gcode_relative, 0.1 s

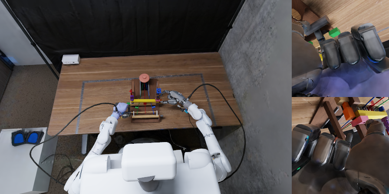R 513 -132 136, 6 76 -64, -100 4 -5, 39, tips -64 -142 237, -60 -189 237, -27 -148 136, -6 -149 133, 15 -156 127. L 436 110 80, 8 -21 -97, 99 10 6, 11, tips -49 162 225, -50 183 227, -23 156 128, -5 159 123, 14 165 116. Camera -113 17 1304, 48 -2 -87, -4 -100 0

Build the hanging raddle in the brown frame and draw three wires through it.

T1 G91 G1 X0.0 Y0.0 Z0.0 A0.0 B0.0 C0.0 S40.8
T2 G91 G1 X-0.2 Y-1.0 Z0.0 A0.0 B0.0 C0.0 S0.0
